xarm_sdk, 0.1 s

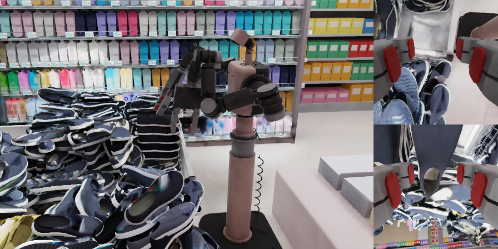R 506 -53 430, 51 15 -85, -14 99 9, 86. L 383 190 397, 15 -22 -96, -99 -8 -13, 84. Camera 525 1774 1015, -10 -93 -34, -99 10 0
right.set_servo_cartesian([505.6, -53.4, 430.0, 174.0, 31.8, -174.9])
right.set_gripper_position(693)
left.set_servo_cartesian([383.5, 190.2, 397.1, -172.3, -13.3, -87.2])
left.set_gripper_position(678)

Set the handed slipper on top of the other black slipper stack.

right.set_servo_cartesian([486.7, -70.1, 453.8, 173.5, 31.9, -168.2])
left.set_gripper_position(689)
